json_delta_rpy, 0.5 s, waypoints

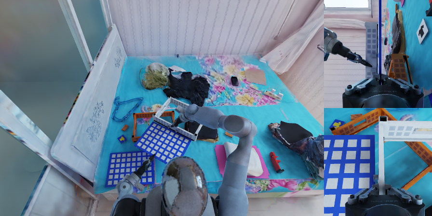R 626 -24 198, 26 40 -88, 84 -55 0, 12. L 399 114 159, 79 -62 0, 0 0 -100, 5. Camera -120 66 1236, 67 -1 -74, -2 -100 0

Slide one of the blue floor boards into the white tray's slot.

{"right": {"rotation": {"roll": -0.1, "pitch": 0.0, "yaw": 0.1}, "grip": 0.00}, "left": {"position": {"x": 143.3, "y": -96.1, "z": -1.4}, "rotation": {"roll": 0.4, "pitch": -0.3, "yaw": -1.3}, "grip": 0.00}}
